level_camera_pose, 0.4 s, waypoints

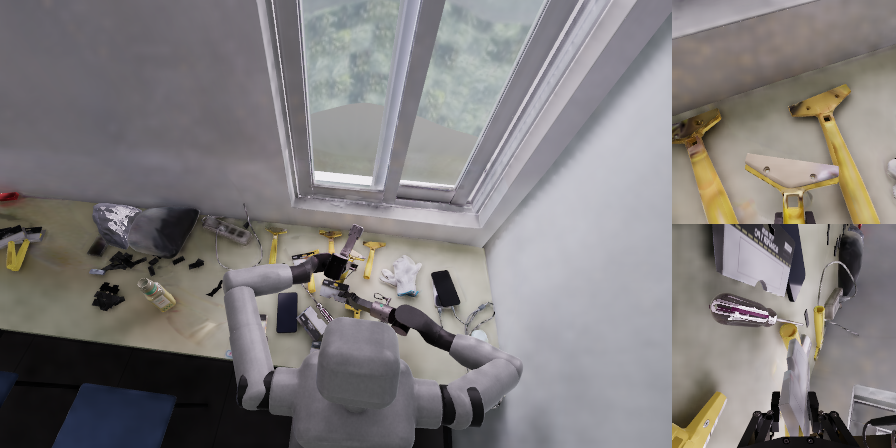R 39 1250 473, -79 40 47, -34 -92 21, 25. L 66 1263 624, 23 84 49, 90 0 -43, 21. Camera 1328, 1 84 54, 100 -1 0
R510813368421540547466408521025 L516816406523584549590500457021

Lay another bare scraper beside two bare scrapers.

R510811369421540547466408521023 L521814417520584551593500462000
